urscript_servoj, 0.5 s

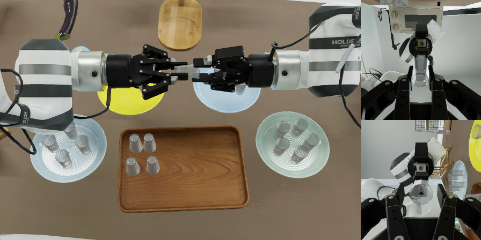R joints 10 16 5 -127 97 98 -54, 477 -18 193, -8 100 0, 0 0 -100, 52. L joints -15 9 -8 -135 -109 105 -33, 473 14 193, 9 -100 0, 100 9 0, 27. Camera -16 3 850, 49 1 -87, 6 -100 2
servoj([0.1666, 0.2758, 0.0900, -2.2093, 1.6969, 1.7151, -0.9382]) # right
rq_move(102) # right
servoj([-0.2633, 0.1579, -0.1405, -2.3526, -1.8991, 1.8299, -0.5833]) # left
rq_move(176) # left

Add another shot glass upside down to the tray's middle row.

servoj([0.1787, 0.1428, 0.0845, -2.2006, 1.4576, 1.9430, -0.7262]) # right
rq_move(75) # right
servoj([-0.2992, -0.0518, -0.1559, -2.3959, -1.6378, 2.1448, -0.8600]) # left
rq_move(255) # left
